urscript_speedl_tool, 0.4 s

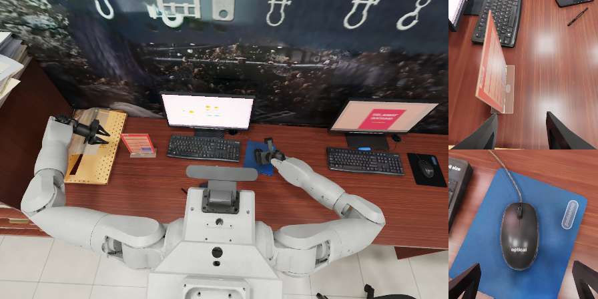R 261 1225 676, -12 82 57, 98 1 19, 85. L -576 1076 681, 74 67 1, 2 0 -100, 45. Camera 1331, 2 86 50, 100 -2 0

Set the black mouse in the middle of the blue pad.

speedl(in_tool([-0.007, 0.007, -0.022, 0.00, -0.01, 0.00]), a=5) # right
rq_move(12) # right
speedl(in_tool([0.000, 0.000, 0.000, 0.00, 0.00, 0.00]), a=5) # left
rq_move(127) # left
